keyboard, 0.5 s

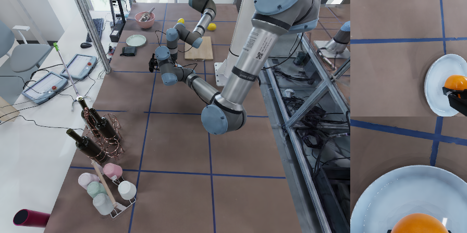R -30 967 1106, 0 100 0, -12 0 99, 66. L -57 855 920, 6 90 42, 13 -43 90, 87. Camera 1001, -1 83 56, 100 1 0

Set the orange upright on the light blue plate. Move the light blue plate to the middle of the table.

R> a2 f5 x40
